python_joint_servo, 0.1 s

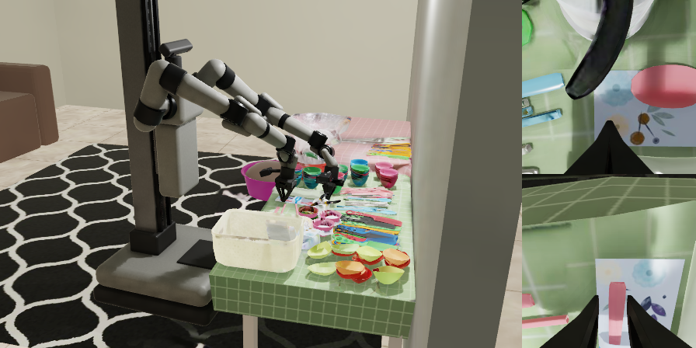R joints -63 -23 -101 -46 -15 -20 -58, 341 191 14, -9 -1 -100, 4 100 -2, 22. L joints -36 40 -41 -72 -11 3 -68, 508 222 14, -1 -34 -94, -100 3 0, 0. Camera 910 -1657 821, -32 88 -34, 94 34 0
right.servo_j([-1.097, -0.399, -1.761, -0.807, -0.258, -0.354, -1.006])
right.gripper.move(0.022)
left.servo_j([-0.630, 0.699, -0.713, -1.256, -0.196, 0.061, -1.183])
left.gripper.move(0.000)

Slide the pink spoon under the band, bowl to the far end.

right.servo_j([-1.142, -0.375, -1.757, -0.858, -0.228, -0.328, -1.007])
right.gripper.move(0.023)
left.servo_j([-0.619, 0.702, -0.719, -1.258, -0.199, 0.066, -1.172])
